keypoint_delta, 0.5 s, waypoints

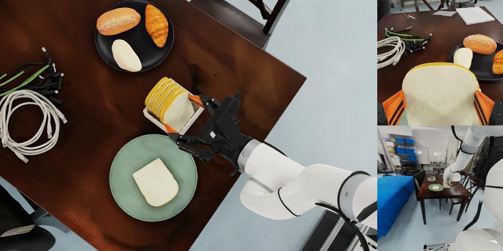R -39 1259 360, -76 33 56, 61 4 79, 97. Camera 1429, 0 97 25, 100 0 0

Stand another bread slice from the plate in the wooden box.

R516528512498471512493466505
